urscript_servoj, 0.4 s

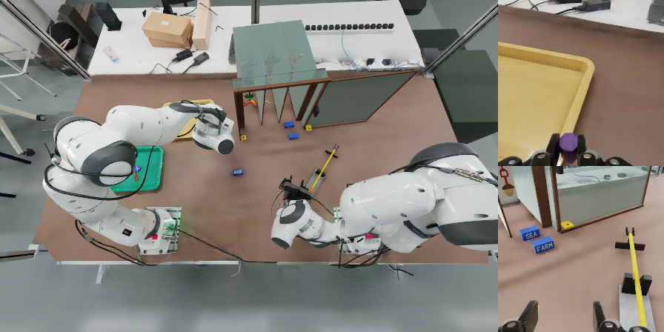R joints 50 9 41 -144 -59 101 158, 194 -195 147, 79 -35 -51, -41 -91 -2, 52. L joints -24 21 -17 -127 88 134 -134, 534 226 110, 71 28 -65, 37 -93 0, 17. Camera -33 28 1051, 32 1 -95, -1 -100 -2
servoj([0.8683, 0.1515, 0.7074, -2.5191, -1.0376, 1.7605, 2.7659]) # right
rq_move(100) # right
servoj([-0.4197, 0.3660, -0.2910, -2.2182, 1.5328, 2.3330, -2.3470]) # left
rq_move(203) # left

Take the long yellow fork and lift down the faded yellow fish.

servoj([0.9276, 0.1759, 0.7349, -2.5576, -0.8700, 1.6768, 2.8666]) # right
rq_move(103) # right
servoj([-0.4815, 0.3275, -0.3338, -2.2753, 1.5996, 2.3133, -2.4185]) # left
rq_move(255) # left
